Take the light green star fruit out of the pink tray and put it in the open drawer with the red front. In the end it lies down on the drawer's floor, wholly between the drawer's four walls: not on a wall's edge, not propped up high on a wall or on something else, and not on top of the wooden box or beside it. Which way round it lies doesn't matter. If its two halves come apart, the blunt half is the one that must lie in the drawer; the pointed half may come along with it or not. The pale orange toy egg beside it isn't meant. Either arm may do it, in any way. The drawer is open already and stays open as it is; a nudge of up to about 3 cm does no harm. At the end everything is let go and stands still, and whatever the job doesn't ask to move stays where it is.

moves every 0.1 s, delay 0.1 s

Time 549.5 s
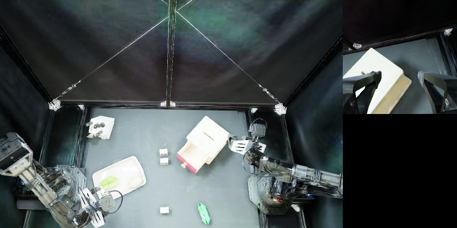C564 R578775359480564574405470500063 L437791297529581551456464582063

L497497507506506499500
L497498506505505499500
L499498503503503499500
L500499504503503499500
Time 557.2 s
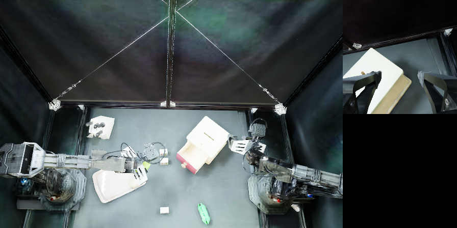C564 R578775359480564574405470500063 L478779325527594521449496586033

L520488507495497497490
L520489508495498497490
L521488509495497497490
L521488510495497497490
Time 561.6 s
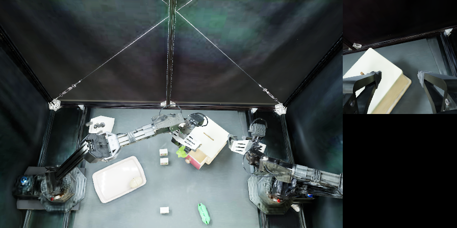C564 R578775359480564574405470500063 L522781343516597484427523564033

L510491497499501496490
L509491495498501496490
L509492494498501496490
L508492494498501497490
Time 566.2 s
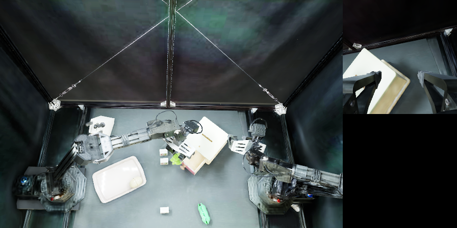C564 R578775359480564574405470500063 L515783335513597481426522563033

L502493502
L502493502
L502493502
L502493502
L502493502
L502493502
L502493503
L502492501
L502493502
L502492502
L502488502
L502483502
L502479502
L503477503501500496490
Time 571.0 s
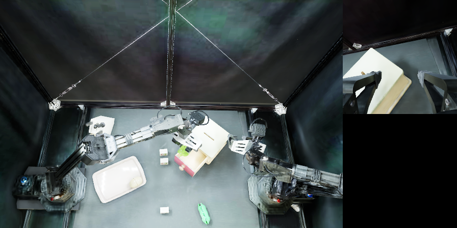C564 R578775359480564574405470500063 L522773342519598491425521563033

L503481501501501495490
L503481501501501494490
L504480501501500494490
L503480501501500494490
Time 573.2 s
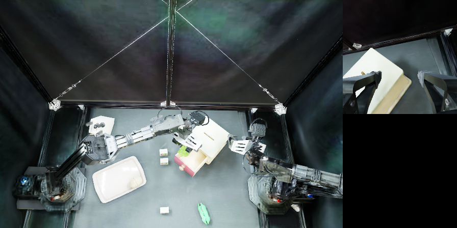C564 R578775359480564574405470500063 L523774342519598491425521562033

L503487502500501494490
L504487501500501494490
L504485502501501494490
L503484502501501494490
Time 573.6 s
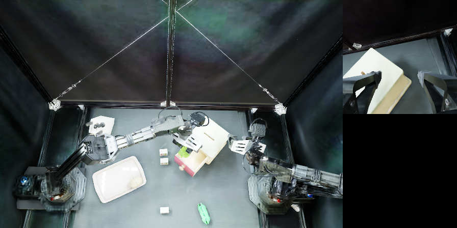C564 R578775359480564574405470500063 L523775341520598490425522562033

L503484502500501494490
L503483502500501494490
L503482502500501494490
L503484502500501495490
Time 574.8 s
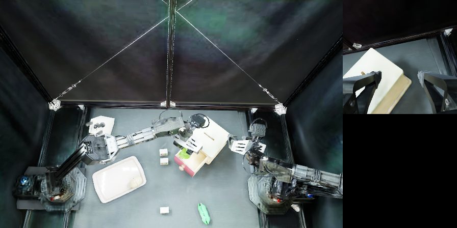C564 R578775359480564574405470500063 L524779341521597488426523563033

L503486503500501494490
L503485503500500494490
L504484504500500494490
L504483504501500494490
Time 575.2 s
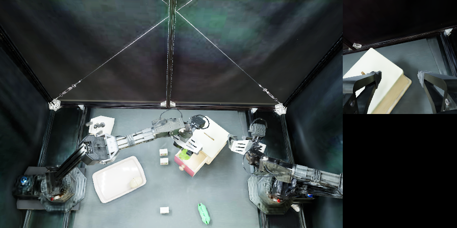C564 R578775359480564574405470500063 L524781340521597488426524563033

L503483504501500494490
L503484504500501494490
L504483504500501494490
L504482505501500493490
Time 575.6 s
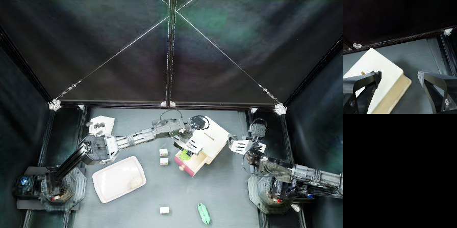C564 R578775359480564574405470500063 L525782340521597487426525563033

L504484505501500494490
L505482505501500493490
L505481505501500493490
L505482505501500493490
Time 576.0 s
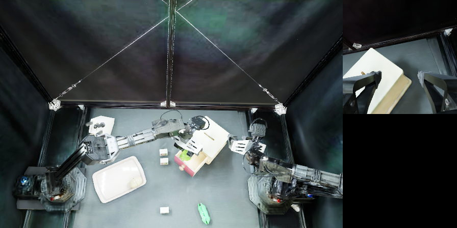C564 R578775359480564574405470500063 L525784340522597487426525562033

L504482504500501493490
L505482504500501493490
L505481505501500493490
L505482506501500493490
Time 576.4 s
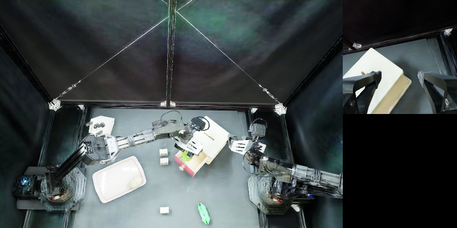C564 R578775359480564574405470500063 L526785340523596487427526563033

L504482505501500493490
L504480505501500494490
L504479505501500493490
L505480505501500493490
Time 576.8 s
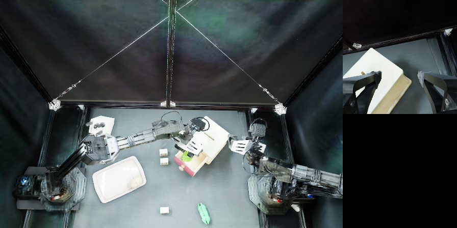C564 R578775359480564574405470500063 L526786340524596487427527562033

L506479505501500493490
L505479505501500493490
L506480505501500493490
L506481504501500492490
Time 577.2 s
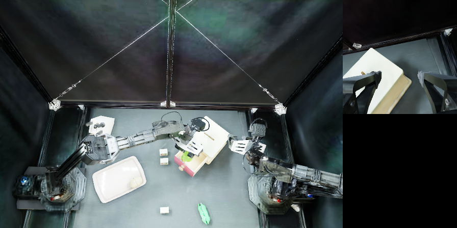C564 R578775359480564574405470500063 L527787340525596487427528562033

L505482504501500493490
L505481505501500493490
L505479505501500493490
L506479505501500492490
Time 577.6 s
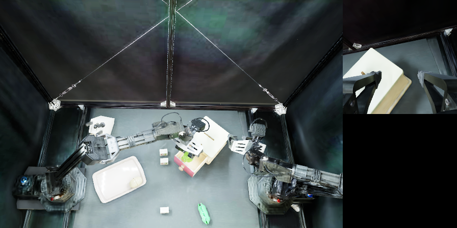C564 R578775359480564574405470500063 L527789340526596487427528562033

L506478506501500492490
L506478505502500493490
L506478505502500493490
L507478505503500492490
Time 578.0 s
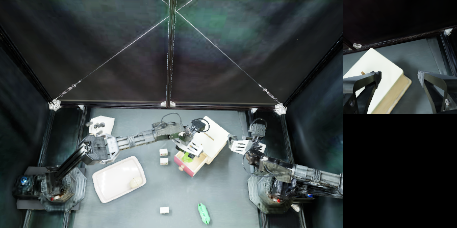C564 R578775359480564574405470500063 L528790340528595487427529562033

L506479504502500493490
L506478503502500493490
L506477503503500493490
L506479504503500493490
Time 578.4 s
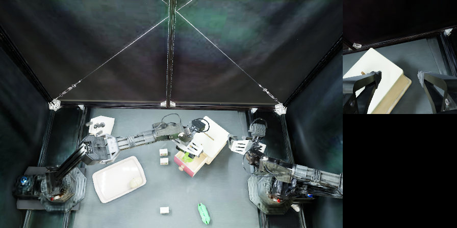C564 R578775359480564574405470500063 L528791341528595489427529562033

L507478501503500493490
L508477501502500493490
L508477499502500493490
L508476500502500493490
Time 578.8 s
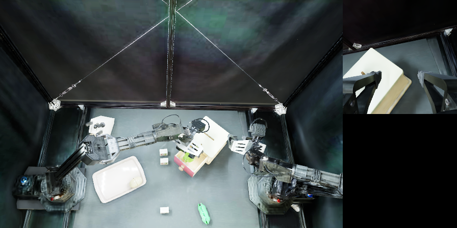C564 R578775359480564574405470500063 L529792341529595490427529562033

L507477501503500493490
L507479501503500493490
L508478499503500493490
L508478500502500493490
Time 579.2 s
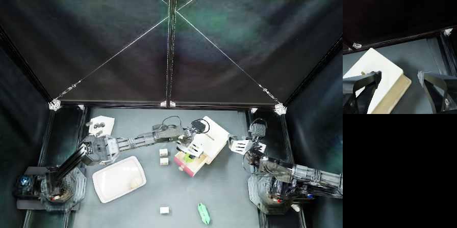C564 R578775359480564574405470500063 L530794341530595492427528562033

L507478500502500493490
L507478501502500493490
L508477500503500493490
L508478500503500493490
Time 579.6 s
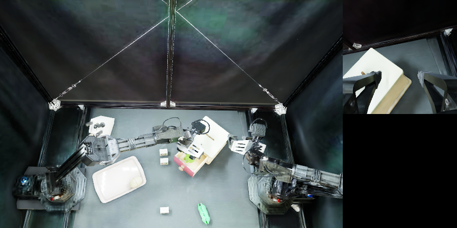C564 R578775359480564574405470500063 L531795341531595494427528562033

L508479500503500493490
L508478501502500493490
L507477502502500493490
L508477501503500493490
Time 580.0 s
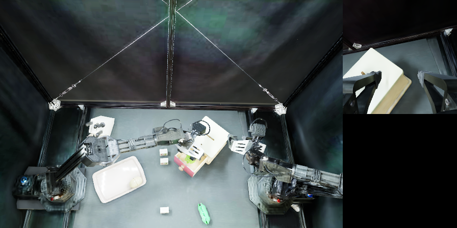C564 R578775359480564574405470500063 L531796341532595495427528562033

L508478502503499493490
L508479500503500493490
L508479500503500493490
L508478501503500493490
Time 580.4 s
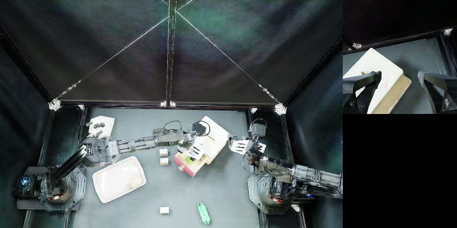C564 R578775359480564574405470500063 L532797341533594498427527562033

L509477500503500493490
L508477501503499493490
L508478501503499493490
L507477501502500493490
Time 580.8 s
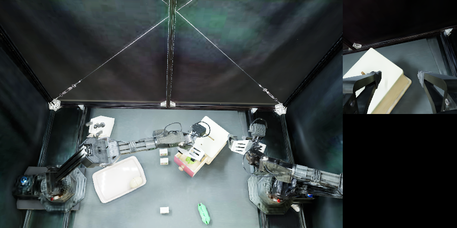C564 R578775359480564574405470500063 L532798341534594500426526562033

L508476501503501493490
L508477502503500493490
L509476501503500492490
L508477500503500493490
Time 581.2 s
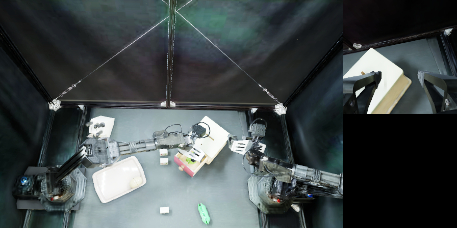C564 R578775359480564574405470500063 L533800341535594502426526562033

L508477501503500493490
L508477501503500493490
L508477501503500493490
L508477501503500493490
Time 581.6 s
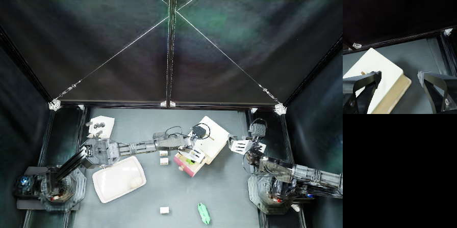C564 R578775359480564574405470500063 L533801341535593504426525562033

L508476500502500493490
L508475501503500492490
L508477501503500493490
L508475501503500493490
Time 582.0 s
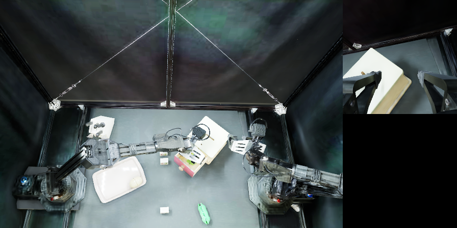C564 R578775359480564574405470500063 L534802341537593506426525562033

L507477500503500493490
L508478500503500493490
L500500500500500500490
L500500500500500500490
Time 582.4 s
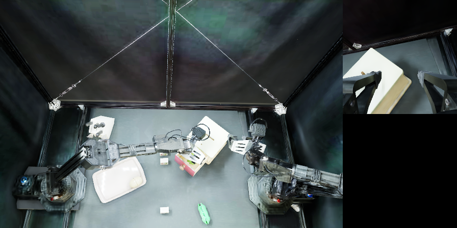C564 R578775359480564574405470500063 L534802342538592508426525562033

L500498500
L500497500
L500496500
L501494499
L501493500
L501493501
L501492501
L502491501
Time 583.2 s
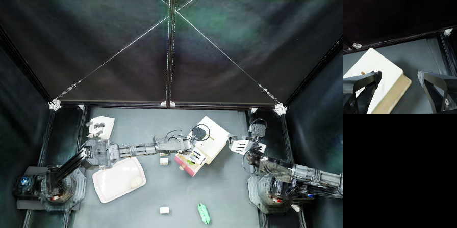C564 R578775359480564574405470500063 L534802341537593508425524562033

L503490501
L502490502
L503488501
L503487502
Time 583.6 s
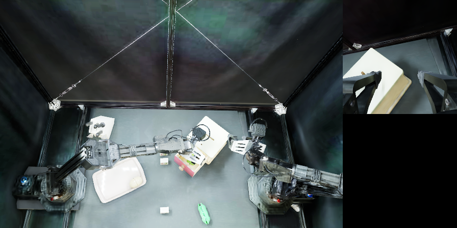C564 R578775359480564574405470500063 L534802341536593508425523562033

L503488502
L503488503
L504488503
L504488503500500497515
L504487503500500497515
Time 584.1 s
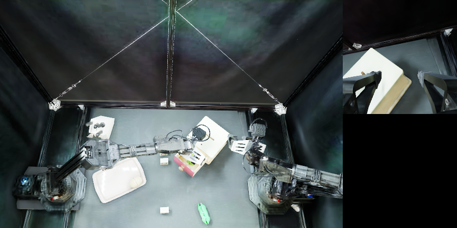C564 R578775359480564574405470500063 L534802341535593508425523562034

L504487503500500497513
L505484504501500496500
L505483505501500496500
L505483506501500496500
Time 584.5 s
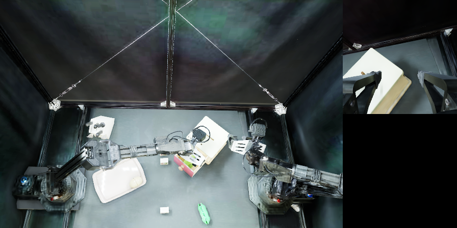C564 R578775359480564574405470500063 L533803340534594507425522563046

L506482506501500495500
L507470507501499495500
L509458506501499494500
L510443506501500493500
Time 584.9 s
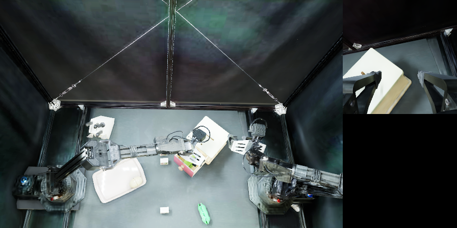C564 R578775359480564574405470500063 L533801340533594507425522562047

L508432507501500493500
L508420505501500493500
L507412507501500492500
L506429505501500492511
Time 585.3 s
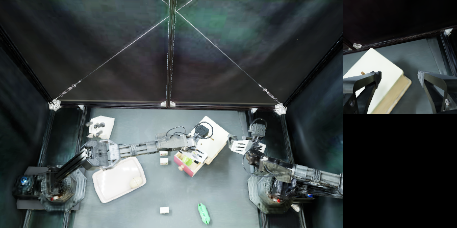C564 R578775359480564574405470500063 L534788340532595507424521562047

L503428507502500492511
L499422510502500492507
L488424523502500492506
L477434534501500493506
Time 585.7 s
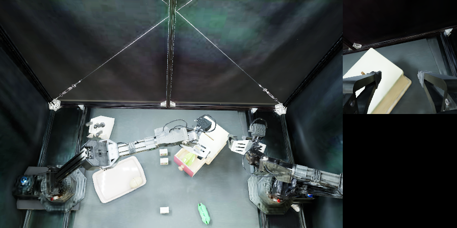C564 R578775359480564574405470500063 L533773341533594507425521563059

L482447529501499493500
L490456520502499492500
L498466506502501492500
L501468500502502492500
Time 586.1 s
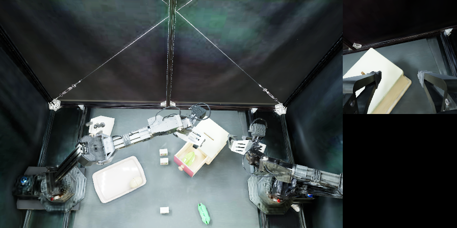C564 R578775359480564574405470500063 L528767349533594508424522561062

L501470500501502493500
L500471500501501493500
L501471500502501493500
L501471500502501493500
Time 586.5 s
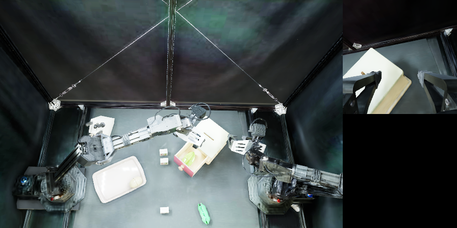C564 R578775359480564574405470500063 L528766349533594507424522561062

L500472501502501494500
L501471501502501493500
L500471501502501493500
L501471500502501493500
L500471501502501493500
L500471501502501493500
L500472500501501494500
L500471501501501494500
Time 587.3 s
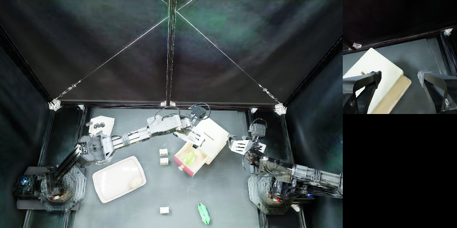C564 R578775359480564574405470500063 L528766349533594507424522561062

L501470501502501493500
L502471502502501493500
L502472501502501493500
L502472501502501493500
L502472501502501493500
L502472501502501493500
L502472501502501493500
L502471501502501493500
L502472500502501493500
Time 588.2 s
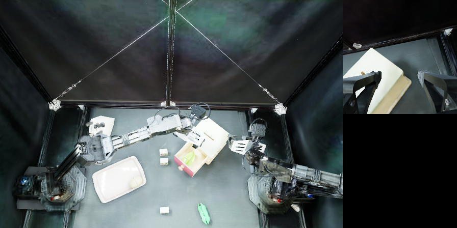C564 R578775359480564574405470500063 L528765349534594508424522561062

L501475501501501494500
L501478501501501495500
L501478501501501495500
L501478502501501495500
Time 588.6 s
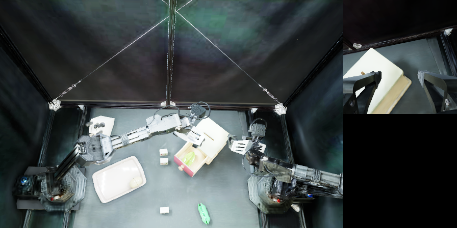C564 R578775359480564574405470500063 L528764349534594508424523561062

L501480502501501495500
L501480501501501495500
L501481501501501495500
L501481502501501495500
L500481501501501495500
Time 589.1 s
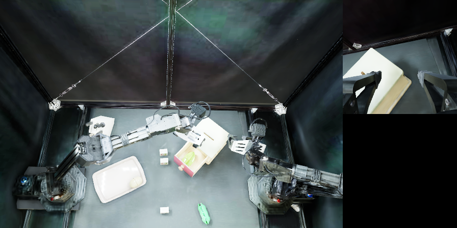C564 R578775359480564574405470500063 L529764348535593507425523562062

L500481502501501496500
L499482502501501496500
L500482501501501496500
L500482501501501496500
